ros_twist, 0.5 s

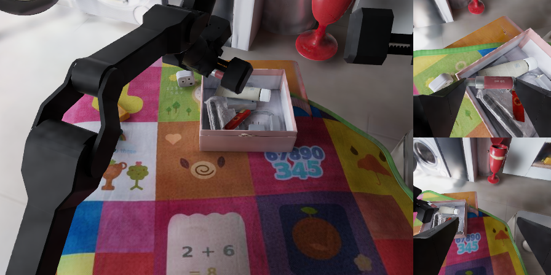R 351 -290 303, 78 -12 -61, -15 -99 0, 86. L 551 -59 96, 47 -39 -79, -62 -78 1, 65. Camera -18 -5 572, 63 -3 -78, -5 -100 0

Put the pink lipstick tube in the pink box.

right_twist: {linear: {x: 0.000, y: 0.000, z: 0.000}, angular: {x: 0.00, y: 0.00, z: 0.00}}
right_gripper: {position: 0.086}
left_twist: {linear: {x: -0.136, y: -0.164, z: 0.007}, angular: {x: 0.08, y: 0.07, z: 0.12}}
left_gripper: {position: 0.024}
